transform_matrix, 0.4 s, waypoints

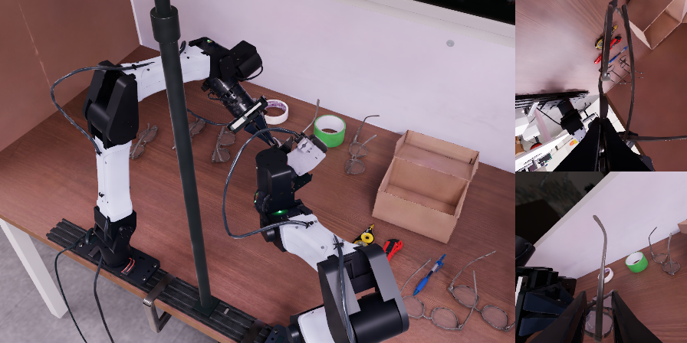R 292 -41 283, 97 24 -8, 15 -78 -60, 24. L 316 26 247, -7 -78 -62, 67 -50 55, 3. Camera -430 -374 1021, 60 35 -72, 50 -87 0
right matrix: 0.210 0.147 0.967 0.292 -0.573 -0.783 0.243 -0.041 0.792 -0.605 -0.081 0.283; gripper: 0.024
left matrix: 0.741 0.668 -0.074 0.316 0.375 -0.502 -0.779 0.026 -0.557 0.550 -0.622 0.247; gripper: 0.003

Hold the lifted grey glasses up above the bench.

right matrix: 0.368 0.185 0.911 0.288 -0.692 -0.601 0.401 -0.046 0.622 -0.778 -0.093 0.257
left matrix: 0.888 0.456 0.055 0.339 0.328 -0.546 -0.771 0.050 -0.321 0.703 -0.635 0.261; gripper: 0.000
